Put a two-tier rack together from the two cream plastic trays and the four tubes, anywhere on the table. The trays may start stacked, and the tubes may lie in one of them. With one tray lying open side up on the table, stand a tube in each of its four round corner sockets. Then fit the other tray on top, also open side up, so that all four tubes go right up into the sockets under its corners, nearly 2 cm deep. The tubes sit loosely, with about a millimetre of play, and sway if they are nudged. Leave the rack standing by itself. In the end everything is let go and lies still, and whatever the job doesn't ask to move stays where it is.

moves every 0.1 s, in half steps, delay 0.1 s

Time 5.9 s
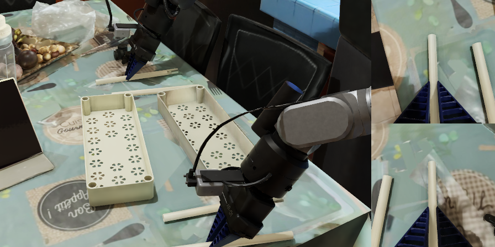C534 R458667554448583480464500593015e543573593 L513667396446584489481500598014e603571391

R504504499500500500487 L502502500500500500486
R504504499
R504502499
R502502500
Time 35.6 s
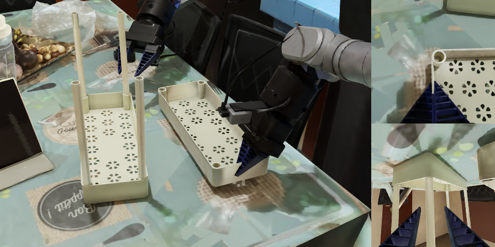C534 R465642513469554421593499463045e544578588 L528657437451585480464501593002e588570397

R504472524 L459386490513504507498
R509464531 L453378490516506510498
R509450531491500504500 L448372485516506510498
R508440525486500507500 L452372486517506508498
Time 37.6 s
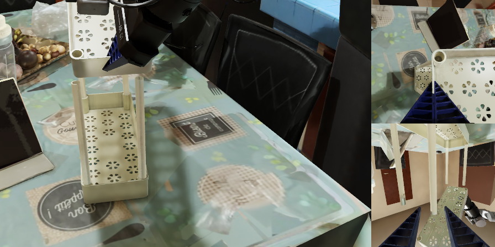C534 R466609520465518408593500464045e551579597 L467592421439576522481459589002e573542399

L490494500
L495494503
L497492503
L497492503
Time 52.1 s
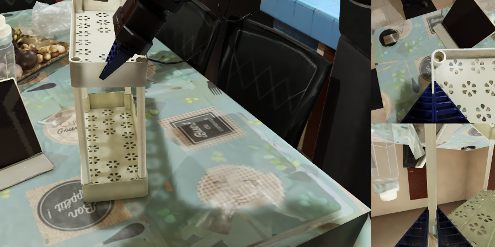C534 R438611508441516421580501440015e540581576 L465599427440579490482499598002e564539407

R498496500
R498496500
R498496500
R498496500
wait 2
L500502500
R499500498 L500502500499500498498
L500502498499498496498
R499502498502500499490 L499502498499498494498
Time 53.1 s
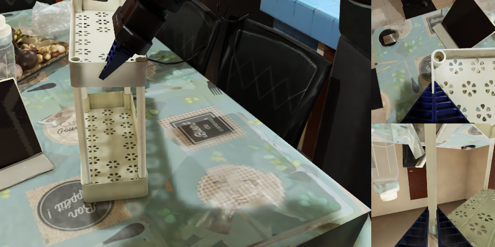C534 R437611508441516421580501440015e540581576 L465599427440580490481499598002e564539407

R499504498 L499502496499500494498
R499506496 L499500496499500494498
R497506497502500499490 L499500498499498494498
R497506497 L499502498499498494498
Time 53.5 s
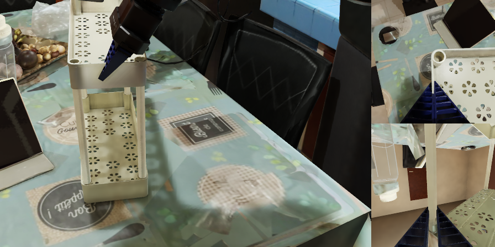C534 R437611507441517421580500440015e539581575 L465600427444582490481499598002e563539409

R499504498502498499519
R500506500502498499519
R505506505502500500515 L500500500499500498498
R512508511
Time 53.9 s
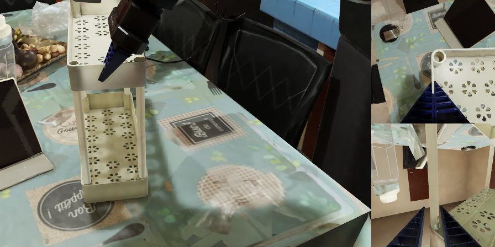C534 R436611507441517421580500440031e539580575 L465600426445583489481500598002e562539411

R522512534 L500502502
R530514553 L500506500
R534514572 L500508500
R532510578 L500510500499500498498
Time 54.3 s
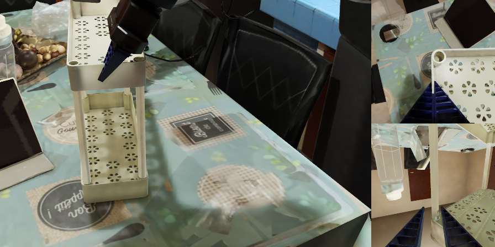C534 R441613515441518421580501440032e543582582 L464600426446583489481501598002e561539411

R523506567 L500510500
R517508549 L500508500
R511504523 L500506498
R506506510 L503506497
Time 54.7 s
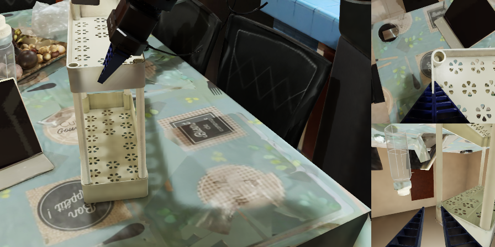C534 R445614527441518421580500440032e548582589 L464601427446584489481501598002e561539412

R502502500 L503504497
L503504497
L503504497
R502504500 L503504497
L500504498
L500504498
L502504499
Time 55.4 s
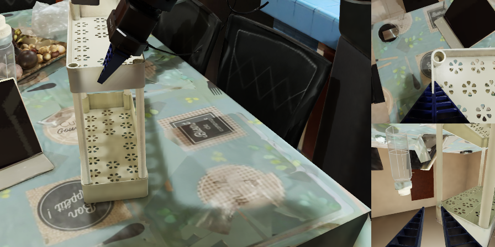C534 R445614527441518421580501440032e548582589 L464601427446583489481501598002e561539412

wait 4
L500502498
L500504498
hold
hold
L500502500500500500538
L500502500500500500538
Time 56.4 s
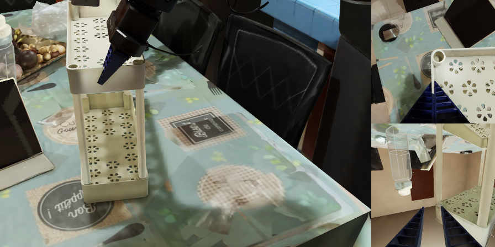C534 R445614527441518421580501440032e548582589 L464602426446584488481501598007e561540412

L499496504502500500527
L497492503501500502508
L497482503
L498472501
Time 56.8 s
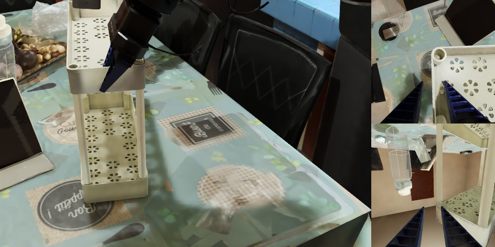C534 R445614527441518421580501440032e548582589 L465602426447584488481502598039e561539412

L498446501
L498428501
L501430469
L509446438
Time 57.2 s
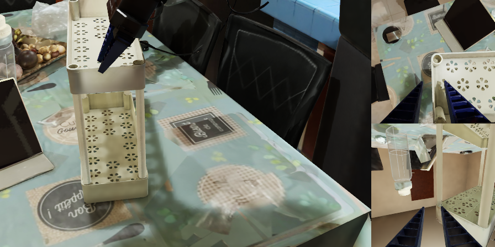C534 R445614527441518421580501440032e548582589 L465592426446584489481501598039e561535411

L513460421
L513468431
L508482459
L503496486
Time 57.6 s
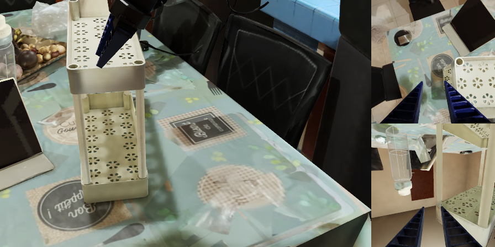C534 R445614527441518421580501440032e548582589 L467585412446583488481502598039e565532406

hold
hold
hold
hold
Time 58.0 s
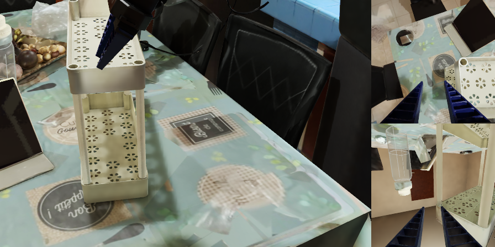C534 R445614527441518421580501440032e548582589 L467584411446583488480502598039e566532406

hold
hold
hold
hold
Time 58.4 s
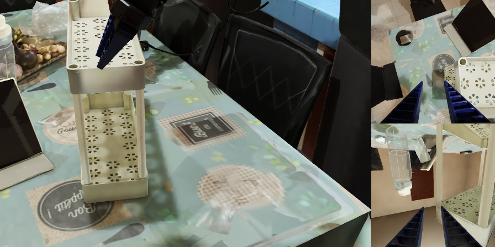C534 R445614527441518421580501440032e548582589 L467584412446583488480501598039e566532406

hold
hold
hold
hold
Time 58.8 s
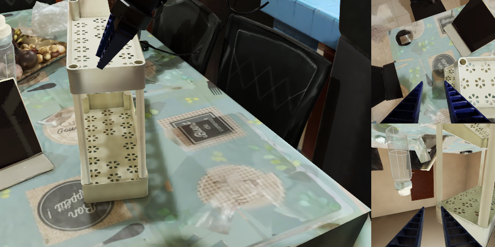C534 R445614527441518421580501440032e548582589 L467584412446583488480501598039e566532406

done
